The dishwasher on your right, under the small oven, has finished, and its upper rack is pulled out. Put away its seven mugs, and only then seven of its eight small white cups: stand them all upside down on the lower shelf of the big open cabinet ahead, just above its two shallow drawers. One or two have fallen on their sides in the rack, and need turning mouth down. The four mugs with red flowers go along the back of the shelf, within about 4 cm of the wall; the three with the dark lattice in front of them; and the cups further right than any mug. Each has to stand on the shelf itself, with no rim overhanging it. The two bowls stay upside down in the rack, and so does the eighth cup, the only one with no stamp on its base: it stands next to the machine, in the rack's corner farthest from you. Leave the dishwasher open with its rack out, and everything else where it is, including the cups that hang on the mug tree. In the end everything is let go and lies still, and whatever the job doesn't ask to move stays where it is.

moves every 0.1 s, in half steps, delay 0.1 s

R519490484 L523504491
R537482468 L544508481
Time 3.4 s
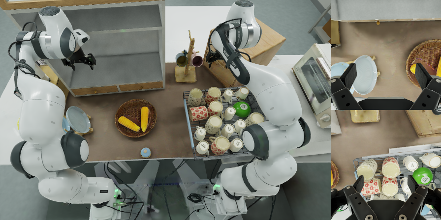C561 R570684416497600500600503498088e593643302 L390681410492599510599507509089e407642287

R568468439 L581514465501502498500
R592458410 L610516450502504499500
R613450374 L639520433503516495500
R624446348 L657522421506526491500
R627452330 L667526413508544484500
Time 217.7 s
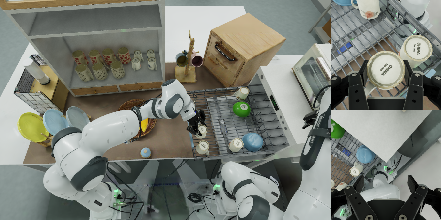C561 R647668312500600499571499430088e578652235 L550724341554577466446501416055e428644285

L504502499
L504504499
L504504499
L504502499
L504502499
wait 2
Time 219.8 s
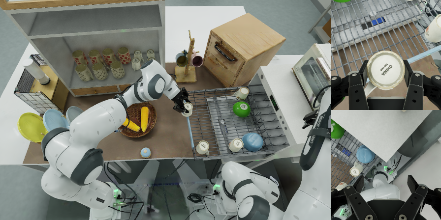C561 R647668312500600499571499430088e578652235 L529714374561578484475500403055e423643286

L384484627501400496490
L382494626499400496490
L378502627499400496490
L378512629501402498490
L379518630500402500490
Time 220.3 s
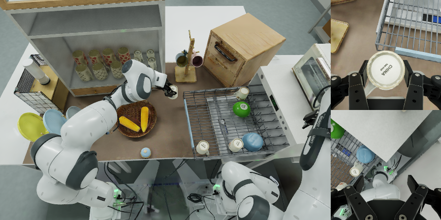C561 R647668312500600499571499430088e578652235 L509711402559577523536500407055e419642283

L393524619500412500490
L407528612501420498490
L420532607501430496490
L429534608501438496490
L442532605503450497490
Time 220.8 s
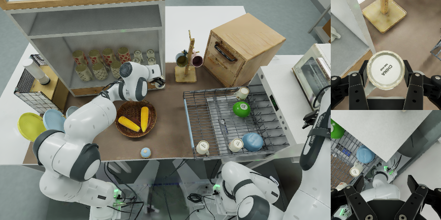C561 R647668312500600499571499430088e578652235 L490716424538578549579501438055e420643288

L451530607503460495490
L469532610503470495490
L483536613503478495490
L499534605505486497490
L512532598505492497490
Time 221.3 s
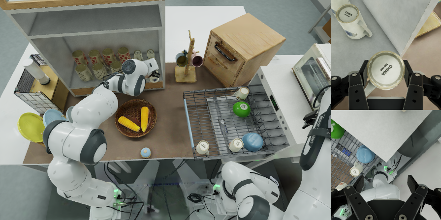C561 R647668312500600499571499430088e578652235 L480723442526579556591500458055e421648301

L515530585505496497490
L514528574
L506528557
L499528543
L497524528
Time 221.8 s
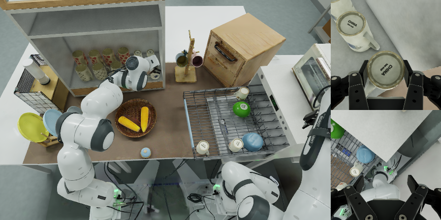C561 R647668312500600499571499430088e578652235 L481731455525579557592499460055e424655312

L495520519506502500490
L496510514506502500490
L498504508
L498504506
L499504504
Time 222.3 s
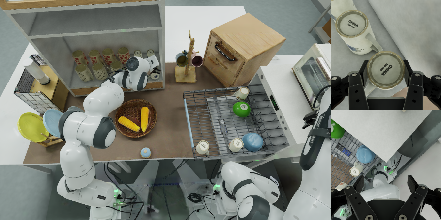C561 R647668312500600499571499430088e578652235 L481733457525578557592499461055e424657315

L499504504
L499504504
L499504504
hold
hold
L499502498
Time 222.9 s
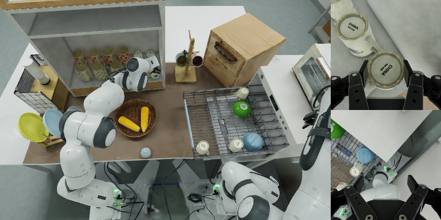C561 R647668312500600499571499430088e578652235 L481733458526577559592500460055e424658316

L497502497
L497502497
L499502498
L499502498500500500516
L499502496499500502516
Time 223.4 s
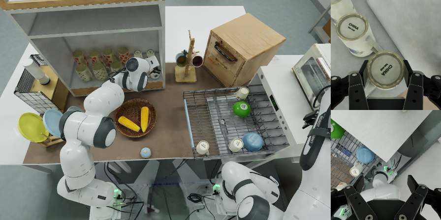C561 R647668312500600499571499430088e578652235 L481733458526577559591500459055e424658316

L499502496499500502516
L499502496499500502510
L502496499
L504492499
L504492499
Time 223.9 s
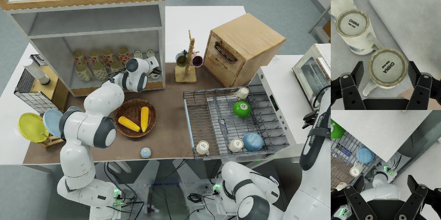C561 R647668312500600499572499430088e578652235 L480735458526577558591500460071e424658316

L502492501
L500492500
L498492501
L498494501
L495492488
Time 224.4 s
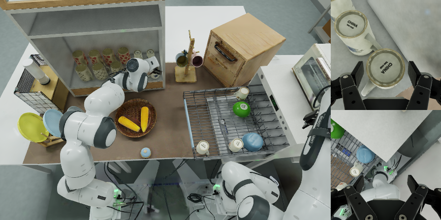C561 R647668312500600499572499430088e578652235 L481734458526577558591500459071e424657315

L490492477
L483490462
L478492449
L472488425498498499500
L468484407498496499500
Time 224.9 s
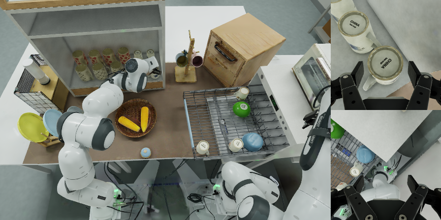C561 R647668312500600499572499430088e578652235 L480732455525577559591501459071e424655312

L477482391497492497500
L488480379497488497500
L511482377495482497500
L531484380495478497500
L548484388495474497500
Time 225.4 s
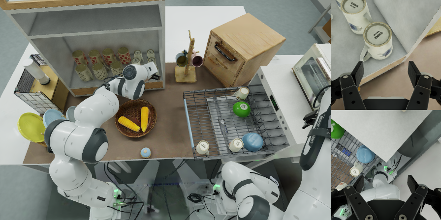C561 R647668312500600499572499430088e578652235 L479727439523577560593501463071e422648300

L553486398495470497500
L558486404493464496500
L561484408491460496500
L573478403491450496500
L584474398490444497500
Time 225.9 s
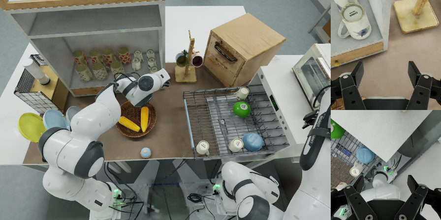C561 R647668312500600499572499430088e578652235 L492724421513578561598498481071e422644289

L604464387492436498500
L621460376493430496500
L627460370495426497500
L627464368495424497500
L625476369495424497500
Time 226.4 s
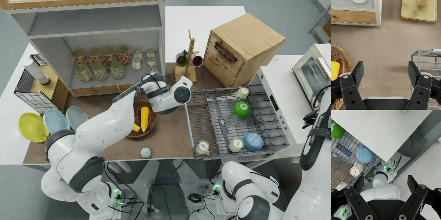C561 R647668312500600499572499430088e578652235 L512717395491582556598497520071e427644284

L625486369493424496500
L622498366493422496500
L621504360491422496500
L618512349489426495500
L616518340487430495500
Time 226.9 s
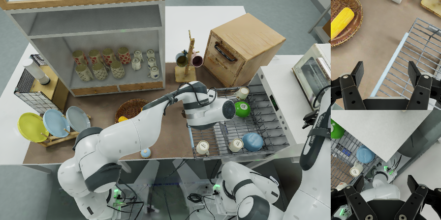C561 R647668312500600499572499430088e578652235 L532712366468583545579496561071e444651286

L609524334487442495500
L606530331487450495500
L590536344491464496500
L577542355490474497500
L554550386492484498500
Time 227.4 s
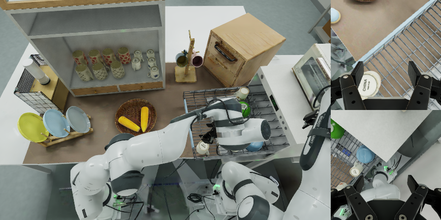C561 R647668312500600499572499430088e578652235 L549715334459585532558497582071e463663285

L536554410492488498500
L514554446494490498500
L497554470494492498500
L493542486494492498500
L494530492495494497500
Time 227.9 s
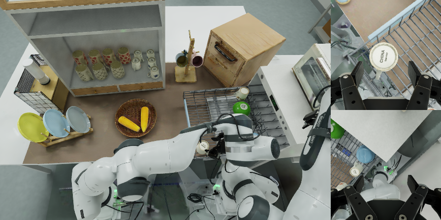C561 R647668312500600499572499430088e578652235 L554723320457585529554498584071e468668282

L496518493495496497500
L498510493495496497500
L498508491497496497500
L498506491497496497500
L498506493
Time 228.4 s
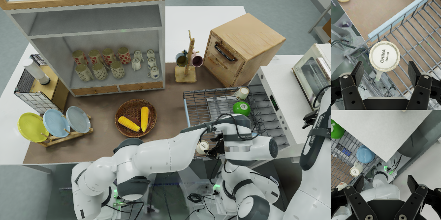C561 R647668312500600499572499430088e578652235 L554725320457586528553499585071e468668282

L497504495
L499502498
hold
hold
hold
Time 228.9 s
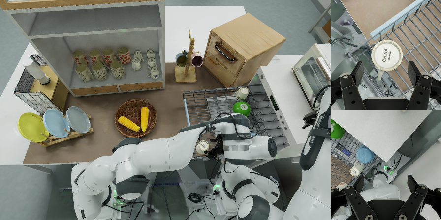C561 R647668312500600499572499430088e578652235 L554726319457586526552500585071e467667283

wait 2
L494510507500500500506
L489520512500500500506
L481530516500500500506
L477536517
L473536516
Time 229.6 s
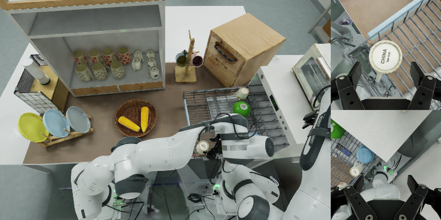C561 R647668312500600499572499430088e578652235 L553729321458587526552500585077e466666283

L472536513
L477528510
L480520507
L487510503
L491502502
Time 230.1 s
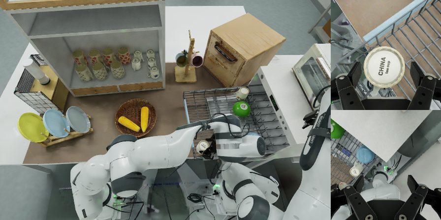C561 R647668312500600499572499430088e578652235 L550735323457586526552500585077e463663284

L496498501
L498496501
hold
hold
hold
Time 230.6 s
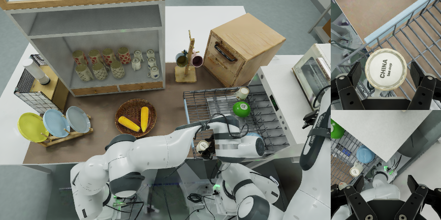C561 R647668312500600499572499430088e578652235 L549735323457586526552500585077e462662284

L499500502500500500460
L500500500500500500460
L500500500500502500460
L500500500500502500460
L500500500500500500460
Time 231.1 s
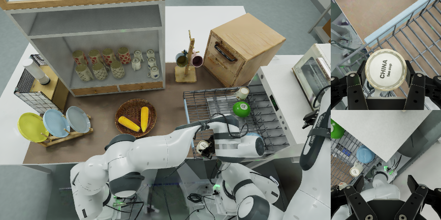C561 R647668312500600499572499430088e578652235 L549735323458587526552499585059e462662284

L500500500500500500460
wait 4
L499490502
L499482502
L500468500
L500456500
L500442500
L498434499
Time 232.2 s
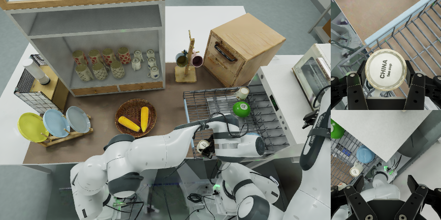C561 R647668312500600499572499430088e578652235 L549733323459587527552498586059e461661284

L499448498
L499464496497502505490
L499480496497504505490
L501488496497504505490
L501490498498502506490
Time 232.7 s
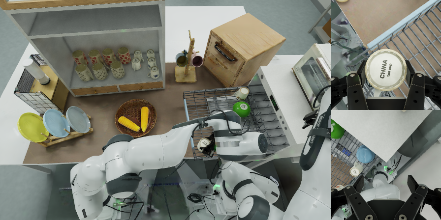C561 R647668312500600499572499430088e578652235 L549727324460587527551497586059e460661283

L501490498498502506490
L502492499
L504496501
L505502503
L505504503
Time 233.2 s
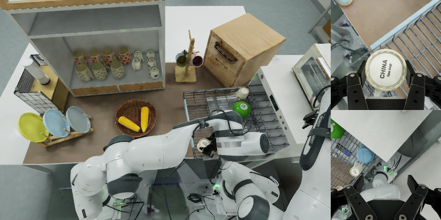C561 R647668312500600499572499430088e578652235 L548725323458587527552499585059e461661283

L503504505
hold
hold
L498496501
L498496501
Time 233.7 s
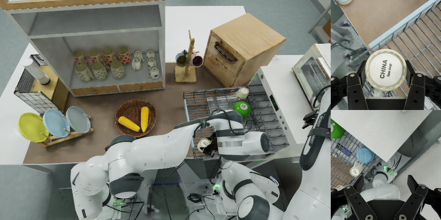C561 R647668312500600499572499430088e578652235 L549726323458587526552500585059e462662284

L498496501
L498496501
L498498501
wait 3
L489484510
L480472522
L464458544
L450450565
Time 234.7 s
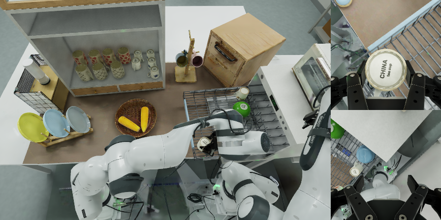C561 R647668312500600499572499430088e578652235 L548724325457586527552499585059e461662284

L426446594
L406448614
L390452630
L383456641
L381466647
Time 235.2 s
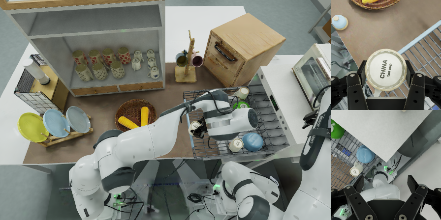C561 R647668312500600499572499430088e578652235 L534712345456586526551500586059e453656287

L381472647
L381482647501506496490
L383490647501508496490
L385500648501516496490
L385508648499522496490
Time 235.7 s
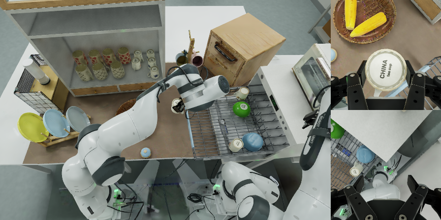C561 R647668312500600499572499430088e578652235 L511705375456586526552500585059e442651291

L387520648499532498490
L388526646501538498490
L388538644501540498490
L389546643501542496490
L391556641501542496490
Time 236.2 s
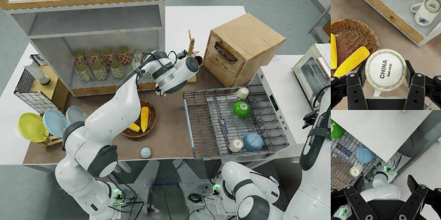C561 R647668312500600499572499430088e578652235 L489707406462586533567501574059e434649295

L393562640501542496490
L400568637499538496490
L410574638499536496490
L431576631499526496490
L446576627498518493490
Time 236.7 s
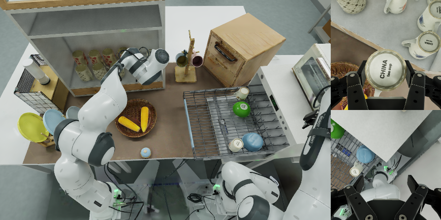C561 R647668312500600499572499430088e578652235 L466717434469586542583503555059e428650301

L471566619498510491490
L490552619499506489490
L503544615501502490490
L511540610501502490490
L514544588501500490490
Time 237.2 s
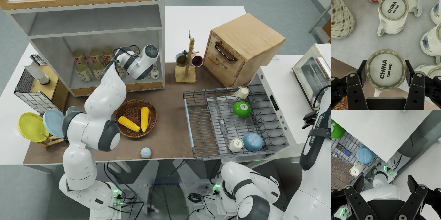C561 R647668312500600499572499430088e578652235 L457726452471586542586504550059e429658314

L513546569501500490490
L513544547500498492490
L512538534501498490490
L510524523501500490490
L510516519503500490490
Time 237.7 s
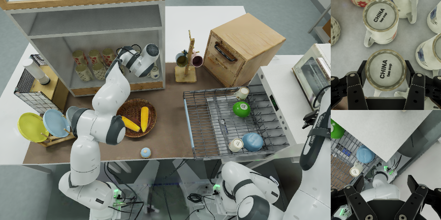C561 R647668312500600499572499430088e578652235 L457733460471586542586505550059e431665322

L508510517503500490490
L509508515503498490490
L507508514501498490490
L507510514501498490490
L505510514500500492490
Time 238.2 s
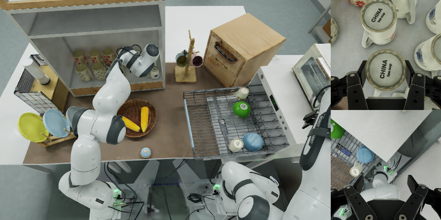C561 R647668312500600499572499430088e578652235 L458733461472586542586503550059e431666322

L503510511
L503506505
L504504501
L504504499
L505504497
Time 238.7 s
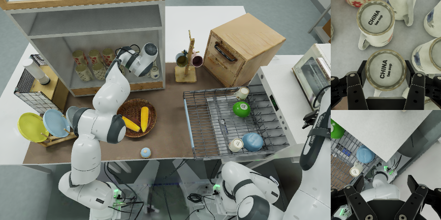C561 R647668312500600499572499430088e578652235 L458734463475587543587501550059e431667323

L505504497
L503504497
L503504497
L503504497
L503504497
L503504497
L503504497
L501504498
L501504498
R480512511 L501504498500498500514
R461526523 L501504498500498500512
R430550540495496503500 L504492493500498500512
R406570552491494502500 L505478489500498500507
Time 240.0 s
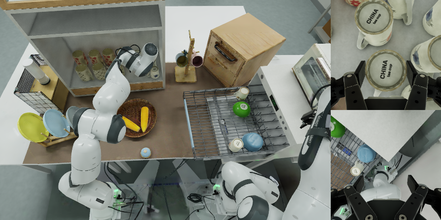C561 R644669313500600499572499431088e578652235 L459735463475587542587501550068e431667323

R391588561473476509500 L502456486
R384596563457462514500 L496440483
R387602562443448520500 L496420468
R392600557431442526500 L498406454
R400598552424436530500 L498400429499500502500
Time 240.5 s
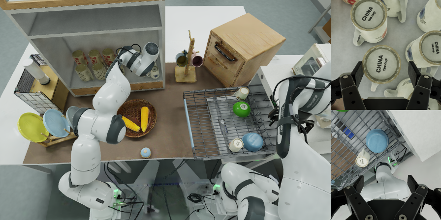C561 R623685324496597477585492449088e580650239 L462731462477587543587499549071e431665322

R404598551422434531500 L497402408497504503500
R409602549422434531500 L483416390493512502500
R410606545424436530500 L470430378489518501500
R421612535440450524500 L442438375485524500500
R429614527456464518500 L419442374485530500500
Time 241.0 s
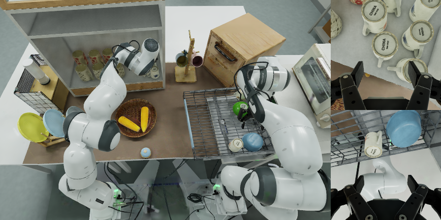C561 R604706333500576435599493492088e590640263 L465717450481588543590499543071e428656312

R451604512474480512500 L386440375484536500500
R471596501488492507500 L363434375484542498500
R487562495497498505500 L342430378486544496500
R493532494 L330428381486544496500
R495512497 L319428385492530498500
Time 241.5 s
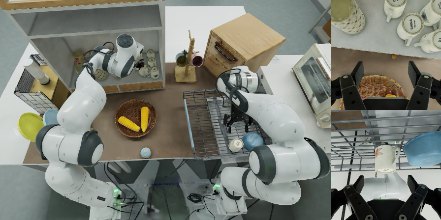C561 R597724334505563423600498505088e593639280 L446707433492593536598500520071e417645294

R496504501506500502500 L317430386494518500500
R496502501506500502500 L318432389496510501500
R496502499506500502500 L322434392496506499500
L328438399
L334440407
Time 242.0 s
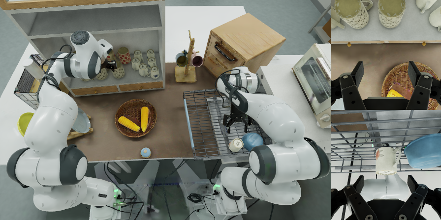C561 R596725335504564423600499504088e593639280 L412693419496594534600500510071e409640277

R499502496 L356450419
L378458429
L423474447
L461486461
L485496471
